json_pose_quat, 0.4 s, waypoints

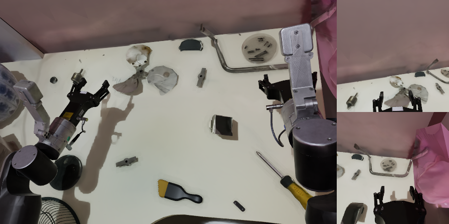R 464 -245 155, 81 8 -58, 13 -99 4, 69. L 462 234 151, 95 -14 -28, -14 -99 1, 69. Camera 156 -195 700, 36 32 -87, 13 -95 -29
{"right": {"position": [0.464, -0.245, 0.155], "rotation": [0.013, -0.886, -0.068, -0.458], "gripper": 0.069}, "left": {"position": [0.462, 0.234, 0.151], "rotation": [0.049, 0.798, -0.053, 0.599], "gripper": 0.069}}

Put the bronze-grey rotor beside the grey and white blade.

{"left": {"position": [0.474, 0.265, 0.137], "rotation": [0.052, 0.825, -0.067, 0.559]}}
